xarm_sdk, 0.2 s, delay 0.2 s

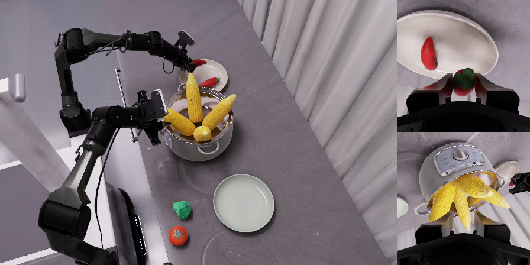R 304 -4 228, 66 28 -69, 0 93 37, 35. L 484 314 86, 60 13 -79, -28 96 -6, 31. Camera 216 -600 1073, 17 51 -84, 95 -32 0
right.set_servo_cartesian([304.1, -4.4, 228.2, 152.1, 38.1, 162.0])
right.set_gripper_position(345)
left.set_servo_cartesian([483.9, 313.7, 86.2, -175.9, 37.8, -161.4])
left.set_gripper_position(307)

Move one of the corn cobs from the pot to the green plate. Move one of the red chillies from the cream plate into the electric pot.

right.set_servo_cartesian([298.2, 2.3, 225.1, 139.2, 19.7, 153.8])
right.set_gripper_position(436)
left.set_servo_cartesian([483.9, 313.6, 86.1, -175.9, 37.7, -161.4])
left.set_gripper_position(0)
